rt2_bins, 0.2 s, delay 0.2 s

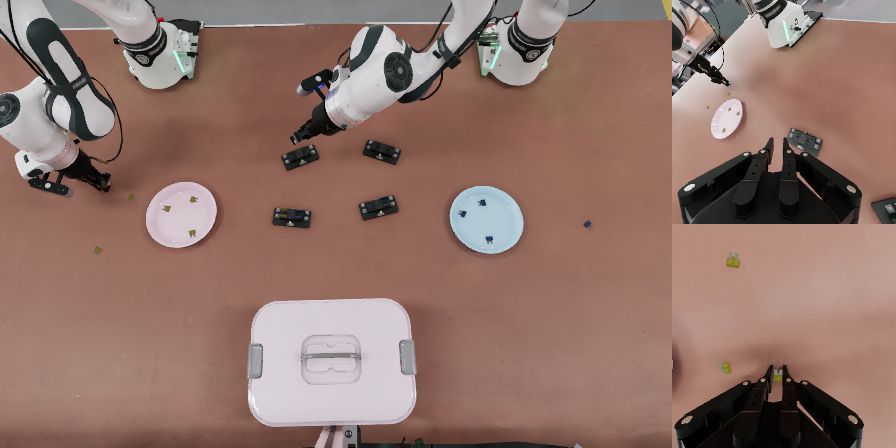R 382 -639 13, 0 0 -100, -25 -97 0, 17. L 316 -90 146, -11 -61 -79, -69 61 -38, 18. Camera 869 28 1034, -35 -3 -94, -1 100 -2

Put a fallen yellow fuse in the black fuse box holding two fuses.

0 128 134 143 132 132 125 255 128 128 128 128 128 128 203
